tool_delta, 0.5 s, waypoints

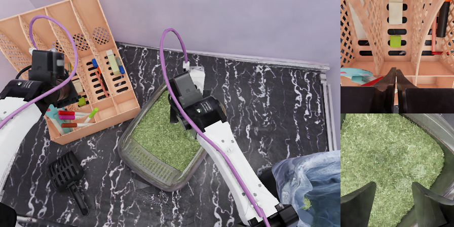R 57 663 228, 4 88 48, 100 -1 -6, 61. L -318 654 283, -20 85 48, 92 0 38, 0. Camera 775, 0 94 33, 100 0 0

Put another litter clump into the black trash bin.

R460498574500500500496 L500500500
